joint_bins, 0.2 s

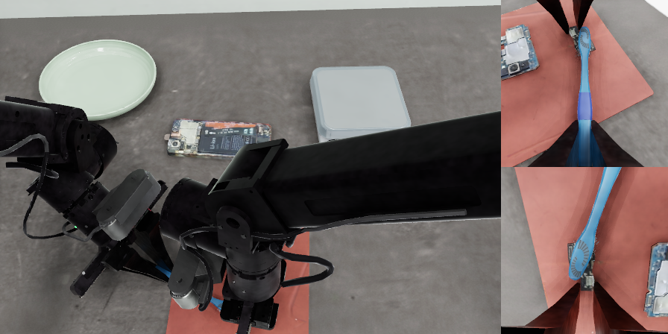R joints 61 112 77 -55 3 -14, 181 -5 15, -1 -2 -100, 96 -28 0, 10. L joints -16 110 64 -56 45 114, 238 106 22, -38 -63 -68, -83 56 -5, 9. Camera -75 21 612, 63 -5 -78, -7 -100 0

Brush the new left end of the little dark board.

128 128 128 128 128 128 19 128 125 123 130 128 127 0
